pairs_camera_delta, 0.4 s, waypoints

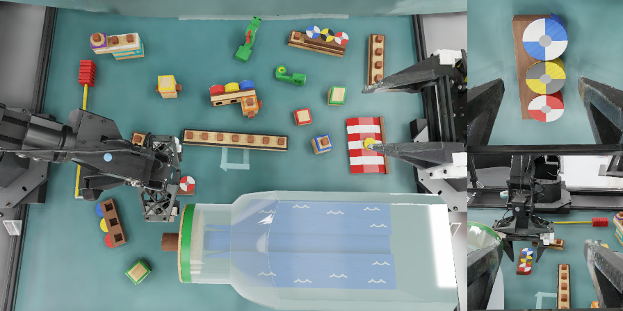R 179 -47 391, -100 2 8, 0 -99 17, 65. L -123 58 640, 2 21 98, 3 -98 21, 58. Camera 667, 1 -21 -98

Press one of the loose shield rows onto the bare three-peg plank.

R: position x=+0 y=+0 z=+0 | L: position x=-3 y=+3 z=+13 rotation rx=+0.2 ry=-1.1 rz=-0.4 grip=-2
